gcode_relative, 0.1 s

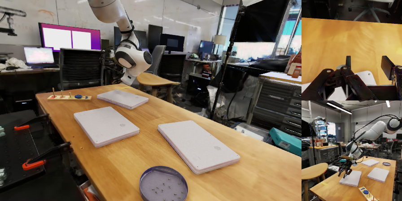R 656 324 75, -2 83 -55, 100 4 3, 50. Camera 107 -541 333, 67 66 -34, 72 -69 8

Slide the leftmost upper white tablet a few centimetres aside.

G91 G1 X-10.0 Y-1.8 Z-0.6 A-4.2 B-0.9 C4.5 S52.5
